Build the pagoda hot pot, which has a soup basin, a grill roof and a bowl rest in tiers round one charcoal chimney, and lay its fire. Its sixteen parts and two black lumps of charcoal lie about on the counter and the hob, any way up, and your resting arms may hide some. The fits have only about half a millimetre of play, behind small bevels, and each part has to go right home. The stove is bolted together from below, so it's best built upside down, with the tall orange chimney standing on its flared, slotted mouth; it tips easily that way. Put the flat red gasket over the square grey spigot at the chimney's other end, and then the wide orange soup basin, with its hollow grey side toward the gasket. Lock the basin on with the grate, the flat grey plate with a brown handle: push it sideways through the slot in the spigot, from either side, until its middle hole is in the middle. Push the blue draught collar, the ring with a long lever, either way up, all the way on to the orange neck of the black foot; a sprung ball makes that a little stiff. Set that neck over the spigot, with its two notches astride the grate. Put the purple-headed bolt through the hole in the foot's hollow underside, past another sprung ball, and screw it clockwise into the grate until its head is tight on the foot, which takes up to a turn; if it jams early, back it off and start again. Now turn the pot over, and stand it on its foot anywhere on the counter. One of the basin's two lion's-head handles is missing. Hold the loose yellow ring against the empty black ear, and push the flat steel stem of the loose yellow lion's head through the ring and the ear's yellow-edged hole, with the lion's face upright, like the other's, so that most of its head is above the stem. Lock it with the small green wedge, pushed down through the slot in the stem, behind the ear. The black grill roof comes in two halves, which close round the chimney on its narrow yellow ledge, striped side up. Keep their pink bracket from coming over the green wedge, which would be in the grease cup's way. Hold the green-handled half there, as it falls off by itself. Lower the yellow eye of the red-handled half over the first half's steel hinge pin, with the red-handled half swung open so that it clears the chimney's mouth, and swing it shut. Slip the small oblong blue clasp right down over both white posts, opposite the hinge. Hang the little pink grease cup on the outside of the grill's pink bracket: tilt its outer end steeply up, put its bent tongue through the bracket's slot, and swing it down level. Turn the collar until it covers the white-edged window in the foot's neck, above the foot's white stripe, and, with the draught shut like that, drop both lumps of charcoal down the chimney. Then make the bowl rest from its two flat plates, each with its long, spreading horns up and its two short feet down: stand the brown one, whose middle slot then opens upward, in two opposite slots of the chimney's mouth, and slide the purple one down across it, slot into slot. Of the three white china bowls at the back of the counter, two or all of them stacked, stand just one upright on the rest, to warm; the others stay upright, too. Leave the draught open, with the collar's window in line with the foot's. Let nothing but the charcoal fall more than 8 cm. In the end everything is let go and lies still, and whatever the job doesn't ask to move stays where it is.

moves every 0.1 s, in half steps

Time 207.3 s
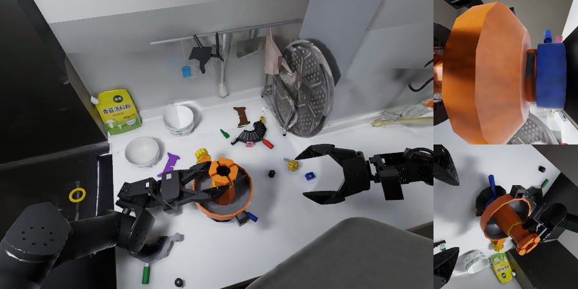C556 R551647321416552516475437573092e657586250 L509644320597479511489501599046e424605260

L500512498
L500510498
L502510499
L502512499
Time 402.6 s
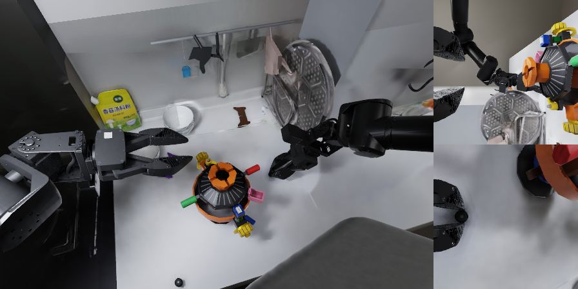C556 R549690346450587501502500600019e627580295 L488606317594525523476501597040e401568223

hold
hold
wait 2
R500476500
R500450500
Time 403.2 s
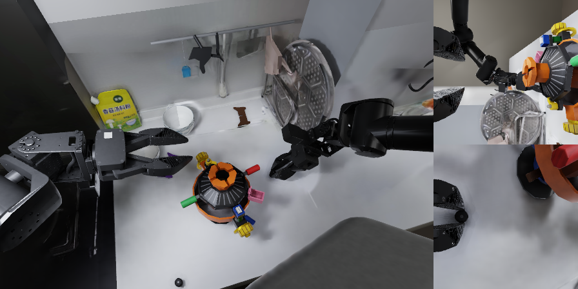C556 R550688346451587501503501600019e628579295 L488606317594525523476501597040e401568223

R497432503
R495432505
R495458503
R497484503
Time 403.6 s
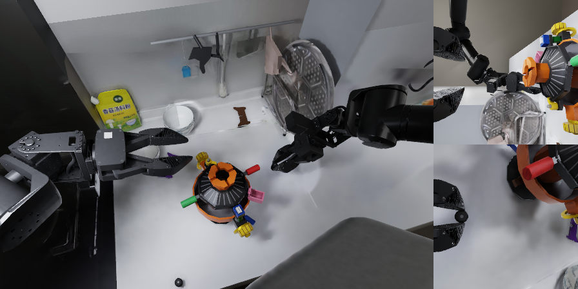C556 R549678346450587502503500600019e630574292 L488606317594525523476501597040e401568223

hold
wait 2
R489456493500494498490
R478410487501490496490
R463382489504490499490
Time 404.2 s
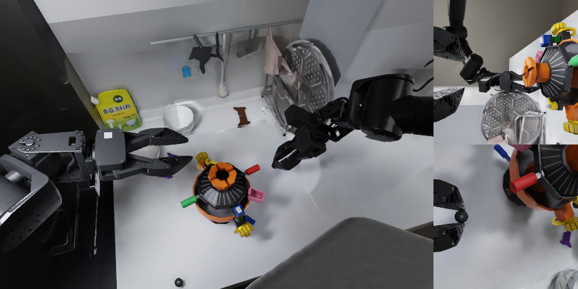C556 R547667344452588499499501600019e630569291 L488606317594525523476501597040e401568223

R460382486504492499490
R457388482502492499490
R455388481502492499490
R454392479502492499490
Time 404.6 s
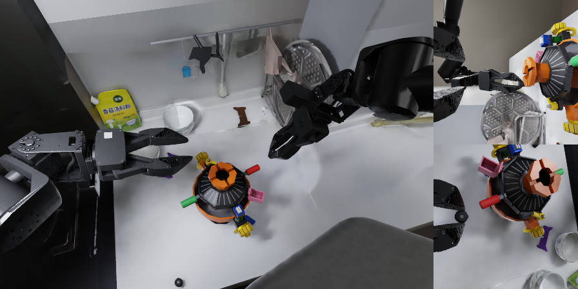C556 R539646339454589497494501600019e628559289 L488606317594525523476501597040e401568223

R450394478504492499490
R444398475504492499490
R441400472502492499490
R436406468502492499490
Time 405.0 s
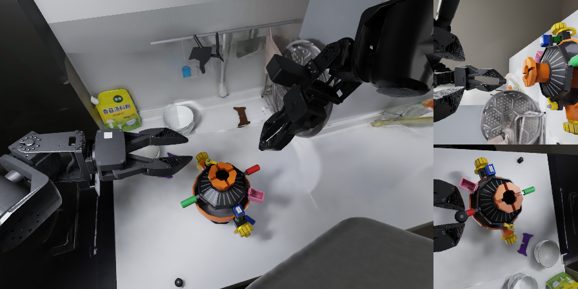C556 R528626333455589495490501599019e621548288 L488606317594525523476501597040e401568223

R432412467502492499490
R433438464502492499490
R436462466502492499490
R440474467502492499490
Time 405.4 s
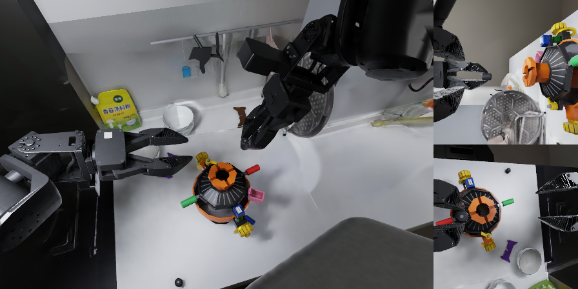C556 R515615326456590492484501599019e612541288 L488606317594525523476501597040e401568223

R463482483
R470514487502496499490
R463540481500494498490
R454552469499490498490
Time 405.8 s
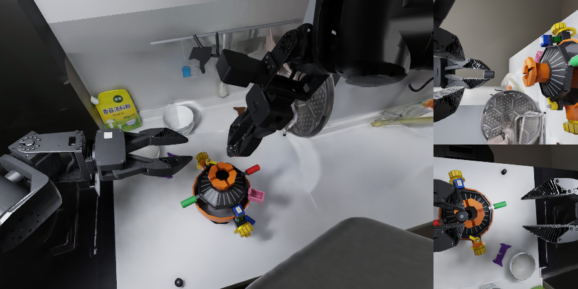C556 R508618322457590492480499598019e606540290 L488606317594525523476501597040e401568223

R470556479499492498490
R486554489499494498490
R495550497500496498490
R495540495500496498490
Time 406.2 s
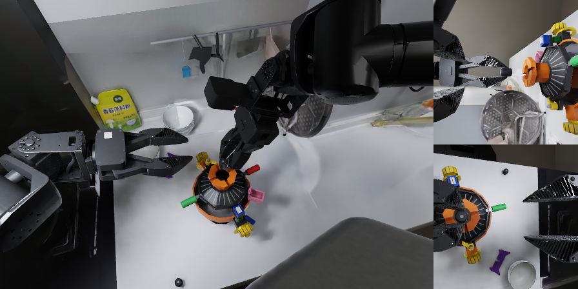C556 R505628320459591490477500597019e602543294 L488606317594525523476501597040e401568223

R497528495
R498522500
R498520500
R499520498
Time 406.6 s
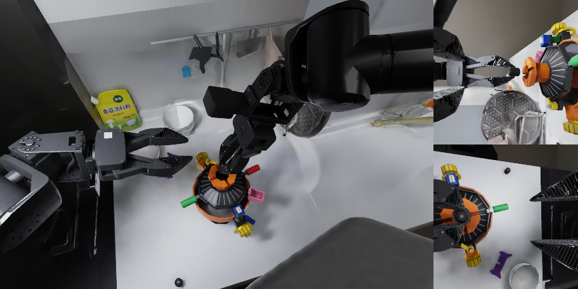C556 R504632320459591490476500597019e602545295 L488606317594525523476501597040e401568223

R499518498
R500516500
R500514500
R500514500
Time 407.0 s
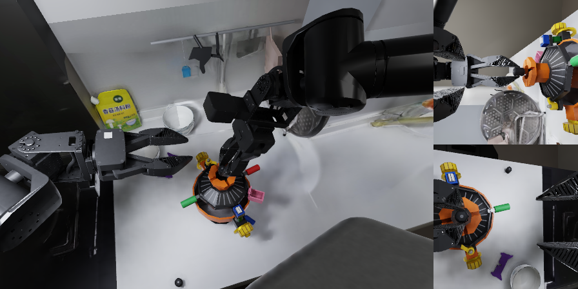C556 R504635320459591490476500597019e601546296 L488606317594525523476501597040e401568223

R498512500
R498508500
hold
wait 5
R500500500500498500516
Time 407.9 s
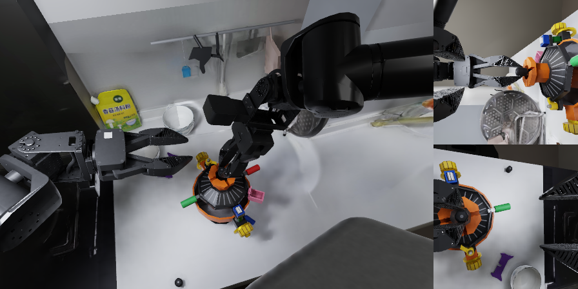C556 R504636320459591490476500597019e601546296 L488606317594525523476501597040e401568223

R500500500500498500516
R500500498500500500513
R500500500500500500506
hold
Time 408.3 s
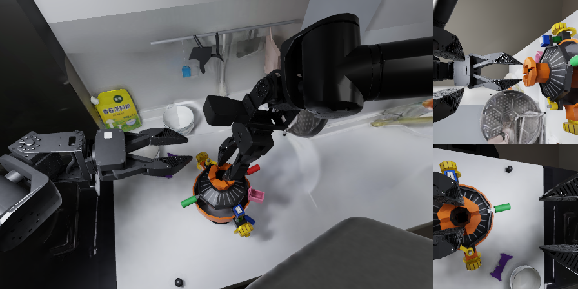C556 R504636320459591490475500597033e601546296 L488606317594525523476501597040e401568223

hold
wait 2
R500486500
R500472500
R500450502
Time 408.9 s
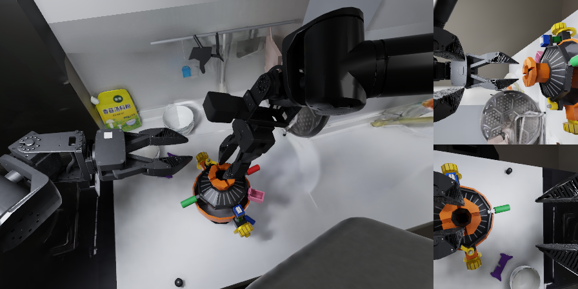C556 R505633319460591489475501597033e601545296 L488606317594525523476501597040e401568223

R498436501
R495456503
R498484501
hold
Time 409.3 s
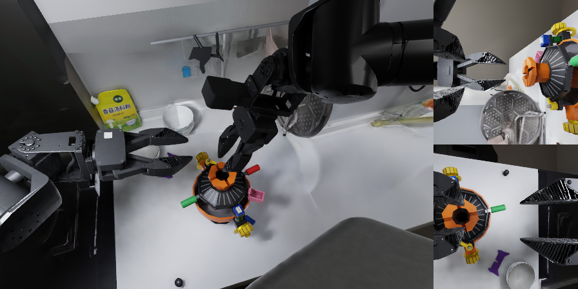C556 R504626320459591490475500597033e602542294 L488606317594525523476501597040e401568223

hold
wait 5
R492492471498502508513
R485486443496502518513
R486484445496500516509
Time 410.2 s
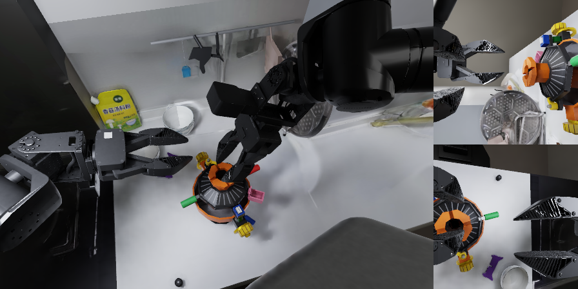C556 R503625313453588489477500597044e606543293 L488606317594525523476501597040e401568223

R486502447497500512500
R481518440500500510500
R485528433498498508500
R486536437498498508500
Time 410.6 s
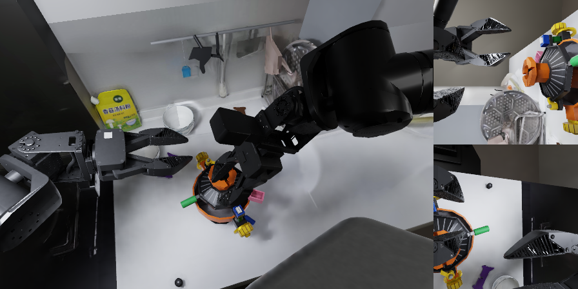C556 R499629301447584489477499597045e610546293 L488606317594525523476501597040e401568223

R485542441498500508500
R488546440497500505500
R487550443497500505500
R488554446497500505500
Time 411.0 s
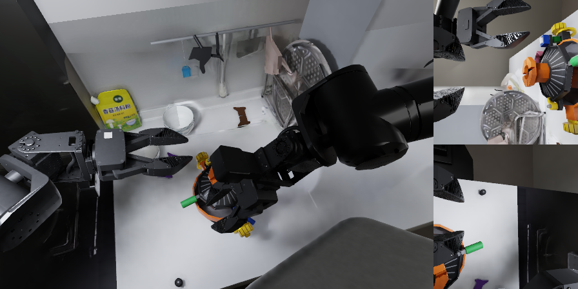C556 R496638291443581489478498598045e610550296 L488606317594525523476501597040e401568223

R490558446495498505500
R489560450495498505500
R488562454
R489562452497500503500
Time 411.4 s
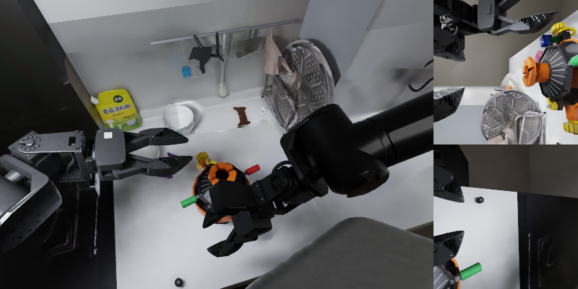C556 R494649282440579487478499598045e606557300 L488606317594525523476501597040e401568223

R486562454497500505500
R488566456497500505500
R489564458
R487566460497498503500
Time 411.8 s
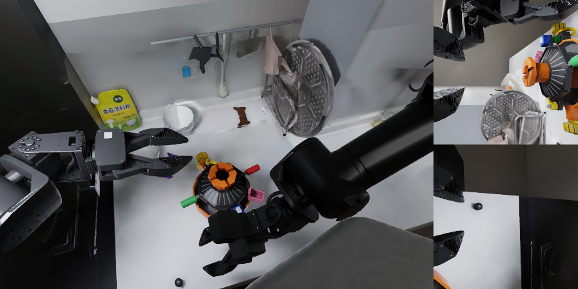C556 R491662274437576487478498598045e601567305 L488606317594525523476501597040e401568223

R482566463497498505500
R487564468495500505500
R492540480
R489532487498502501500
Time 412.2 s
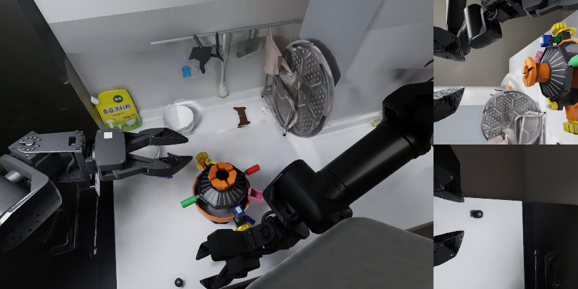C556 R488672269435574486478500598045e597576308 L488606317594525523476501597040e401568223

R481530492499502504500
R487532487499500504500
R488524489
R490520491497500503500
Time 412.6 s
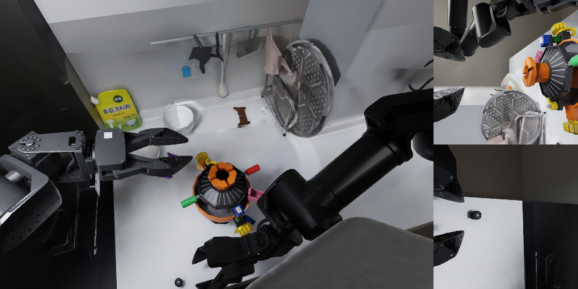C556 R485677268433573486479499598045e594581308 L488606317594525523476501597040e401568223

R489514495
R495514495
R493510494
R493512496
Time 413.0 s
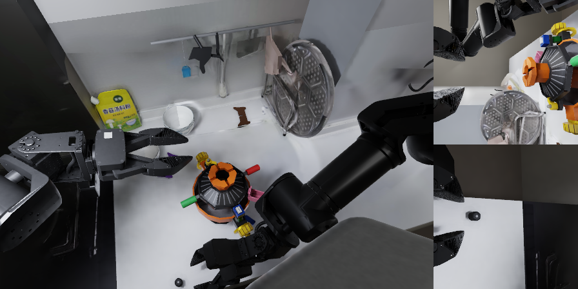C556 R484679267432572485479500598045e593584309 L488606317594525523476501597040e401568223

R491512496500500502500
R493510496
R497506497
hold
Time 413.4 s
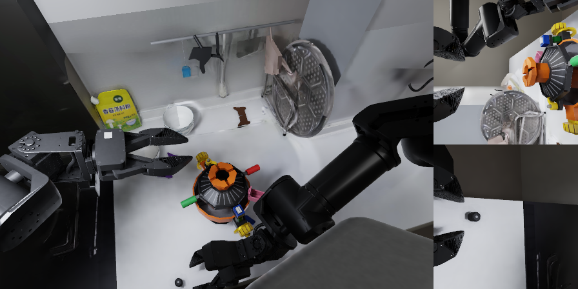C556 R484681266432572485479500598045e591586309 L488606317594525523476501597040e401568223

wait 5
R484514496500502502500
R473528494
R480524491
R481518495
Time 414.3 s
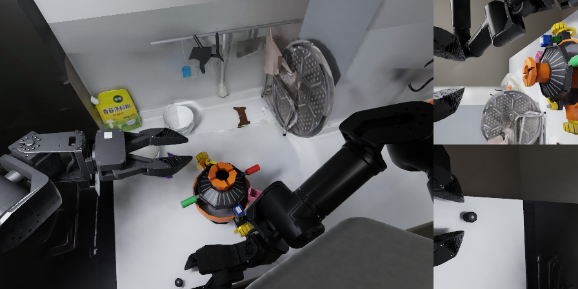C556 R479685265431571486480500598045e587590309 L488606317594525523476501597040e401568223

R480516497
R482516496
R484512496
R486508497500502500500
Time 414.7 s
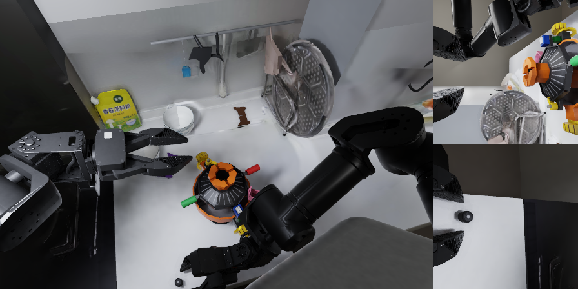C556 R476689265431571486480500598045e584593309 L488606317594525523476501597040e401568223

R488506499
R490508498
R492508498
R490506498
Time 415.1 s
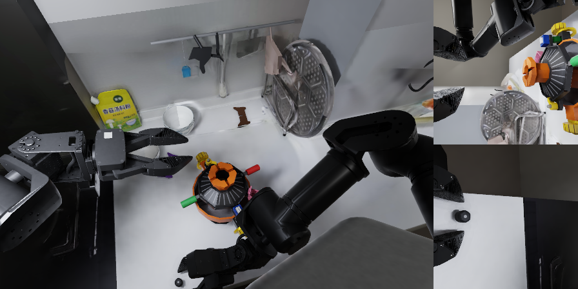C556 R475690265431571486480500598045e582595309 L488606317594525523476501597040e401568223

R492504498e503518497
R496502499500500500460e507516497
R498500500500500500460
R500498502500500500465
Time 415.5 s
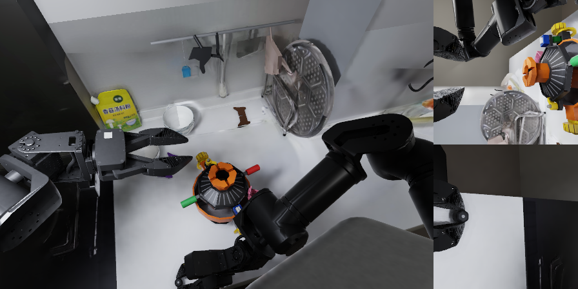C556 R474691264431571486480500598019e582597308 L488606317594525523476501597040e401568223

R500500502500500500483
R500500500500500500483
R500500500500500500483
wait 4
R500474500
R500450500
R495434503
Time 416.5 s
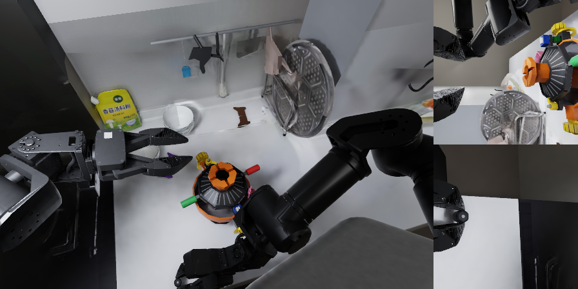C556 R474685264431571486480501598019e583593309 L488606317594525523476501597040e401568223

R497434503
R497460503
R497486503
hold
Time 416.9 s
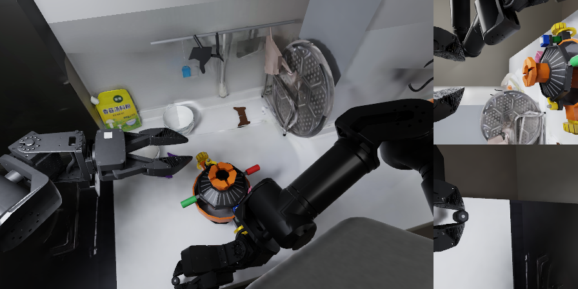C556 R473678264431571486480500598019e585588309 L488606317594525523476501597040e401568223

hold
R513460524500500502490
R526420547499498504490
R528400566503498507490
R530404567
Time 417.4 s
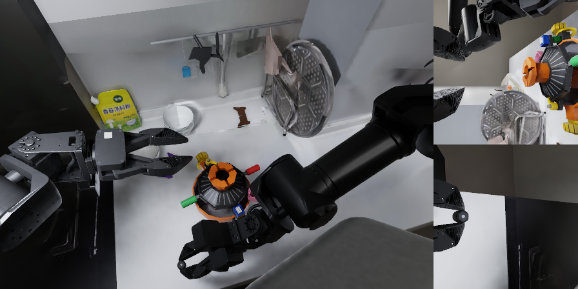C556 R479664273430570484479501598019e596578308 L488606317594525523476501597040e401568223

R531408567
R529406570501500504490
R532408573
R534412576
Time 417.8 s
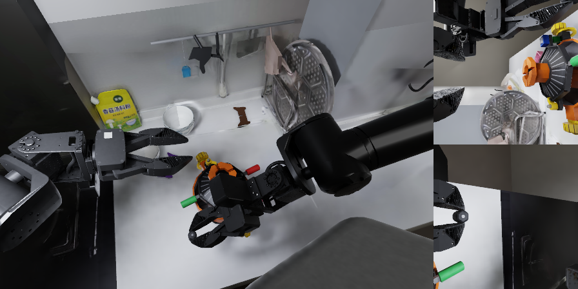C556 R487646286429569483478501598019e610567302 L488606317594525523476501597040e401568223

R535414580503500505490
R535416580
R539424585
R539424587501500504490
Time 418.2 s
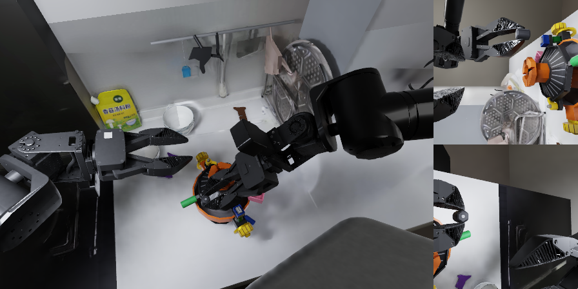C556 R495631301428567482477501597019e620562296 L488606317594525523476501597040e401568223

R536444582
R532464573501500502490
R532474563
R519484541
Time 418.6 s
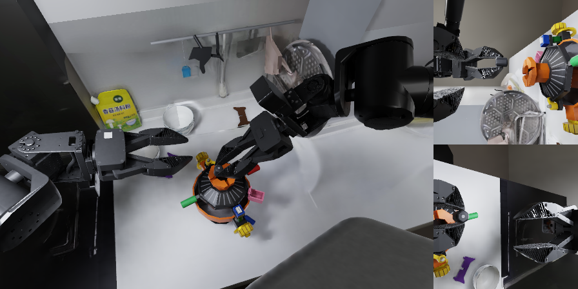C556 R501623315428567482476501597019e624562293 L488606317594525523476501597040e401568223

R510512527501500504490
R508534518
R514544520
R509534512498500501490
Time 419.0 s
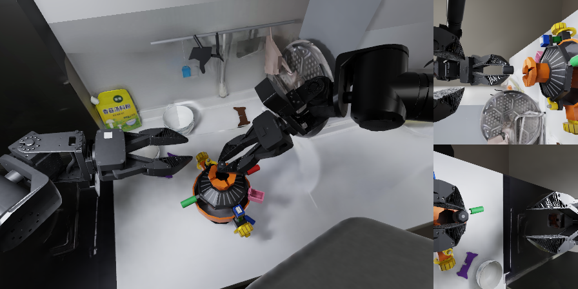C556 R503629319426565482476499597019e625565293 L488606317594525523476501597040e401568223

R504520507
R503518503
R500516502
R500520500
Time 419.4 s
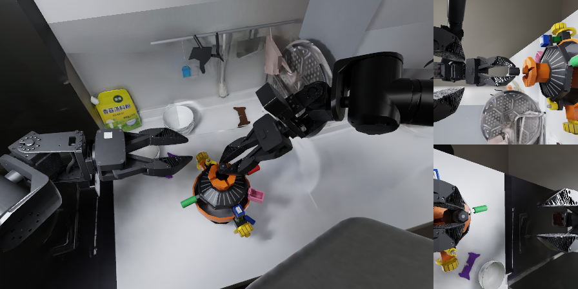C556 R504632319426565481476500597019e625567294 L488606317594525523476501597040e401568223

R500516500
R500514500
R500514500
R500514500
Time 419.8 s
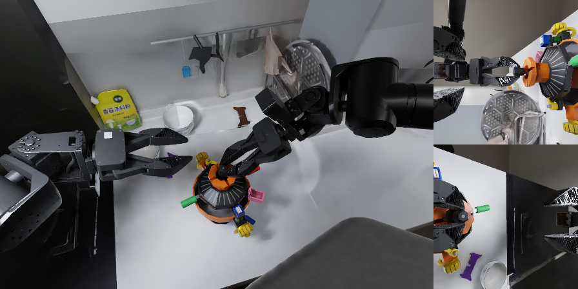C556 R504635319426565481476500597019e625568294 L488606317594525523476501597040e401568223

R498512500
R498508501
R500504502
hold
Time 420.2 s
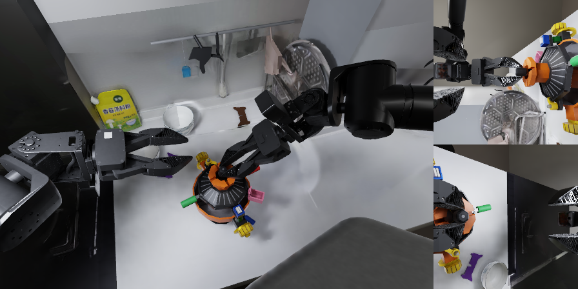C556 R504636320426565482476500597019e625568295 L488606317594525523476501597040e401568223

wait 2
R498500500500498500516
R498500500500498500516
R500502498500500500513
R500502498500500500506
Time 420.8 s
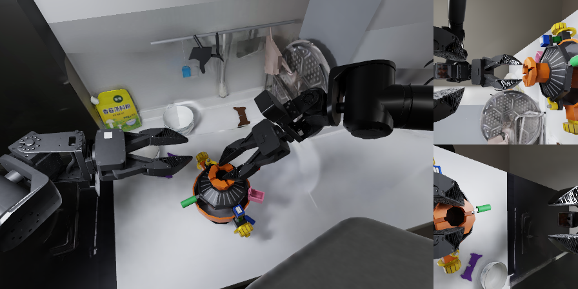C556 R504636320426565481475500597033e625568295 L488606317594525523476501597040e401568223

hold
hold
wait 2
R500486500
R500472500
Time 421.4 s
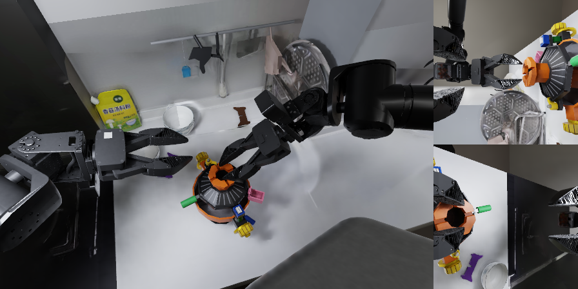C556 R504635319426565481475500597034e625568294 L488606317594525523476501597040e401568223

R498448501
R498436501
R498456501
R500482502
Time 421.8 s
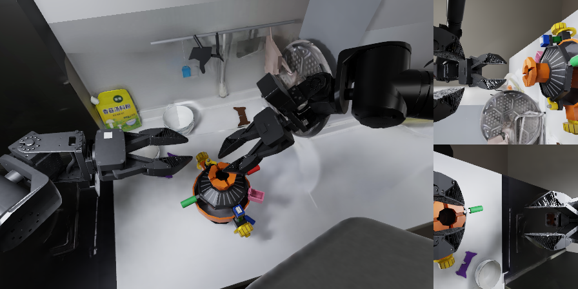C556 R504627319426565481475500597034e626565293 L488606317594525523476501597040e401568223

hold
hold
hold
R514474491514502510467
R527452480529502517467
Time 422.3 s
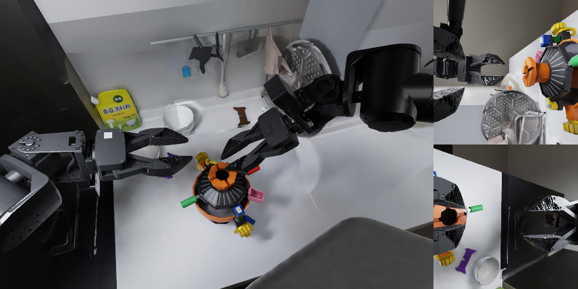C556 R506624319424563486476492597015e630566289 L488606317594525523476501597040e401568223

R541460466529500517476
R549478456523500514495
R554490455522502511500
R549510456518502510500
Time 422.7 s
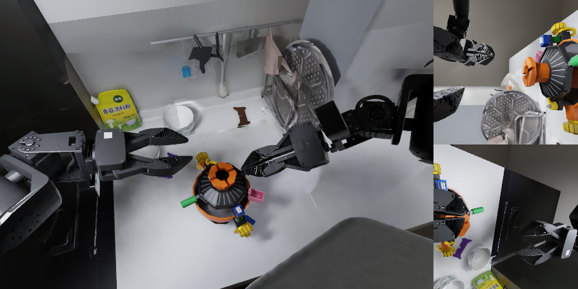C556 R516620311418557498479473594000e646574274 L488606317594525523476501597040e401568223

R545530459514502510500
R544542461513502507500
R529530472507502504500
R524536475505502503500
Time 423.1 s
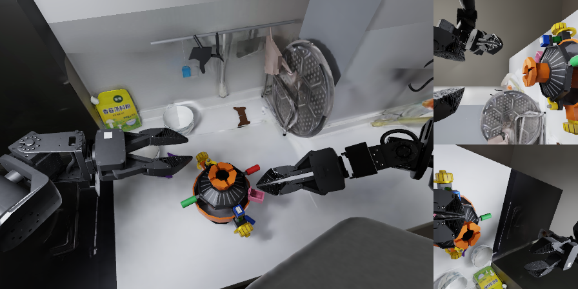C556 R524626305415553504482463591000e654585260 L488606317594525523476501597040e401568223

R529548474509500504500
R533562467507502506500
R522542476
R518546477503502503500
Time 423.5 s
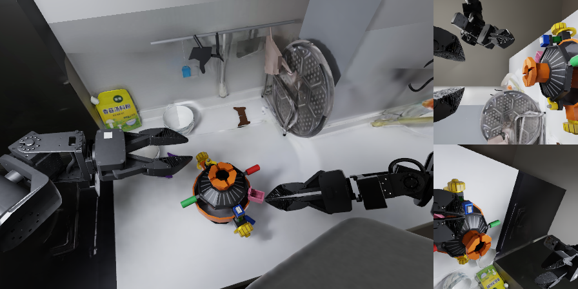C556 R529636301414550509483457589000e657592248 L488606317594525523476501597040e401568223

R522556478509500504500
R527570473505502505500
R518548484
R516552485502504500500
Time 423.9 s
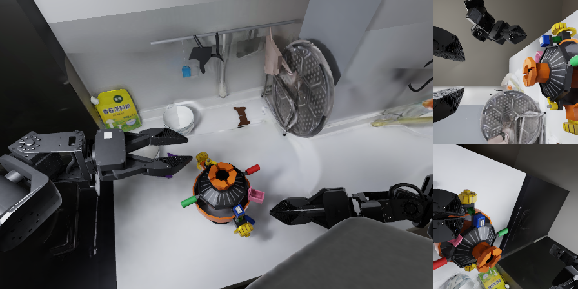C556 R533646297413547512485451586000e658595240 L488606317594525523476501597040e401568223

R513560487510502502500
R519576482505502503500
R514552485
R510554486504502501500
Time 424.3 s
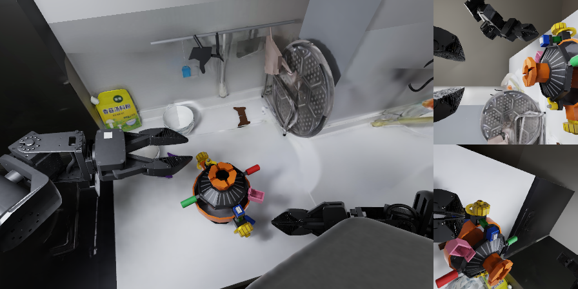C556 R536657295412545516488446583000e658595239 L488606317594525523476501597040e401568223

R505562489510502502500
R508574483506502501500
R505554487504500501500
R496544491506500501500
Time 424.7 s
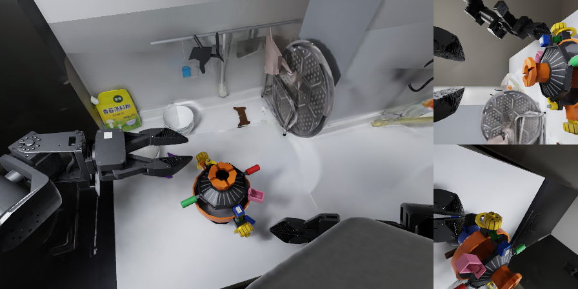C556 R536668293411542520490441580000e657594247 L488606317594525523476501597040e401568223

R488538497508502502500
R489538493506500501500
R491532494
R495528495502500499500
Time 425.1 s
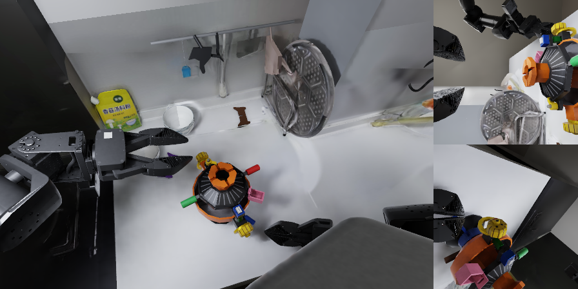C556 R534674293411539523492437577000e654592260 L488606317594525523476501597040e401568223

R497520497504500499500
R495516495
R497516497502500500500
R497516497
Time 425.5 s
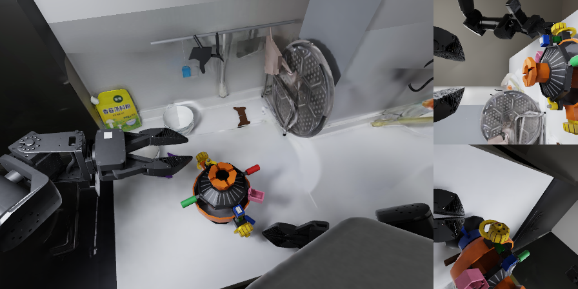C556 R533677293411538524493435576000e651592266 L488606317594525523476501597040e401568223

R499516498502500500500
R497514497
R499510498
hold
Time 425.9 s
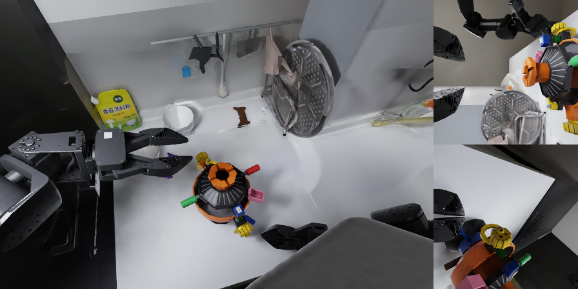C556 R532679293411538524493434575000e649592270 L488606317594525523476501597040e401568223

hold
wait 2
R480508508
R460516513
R451520509
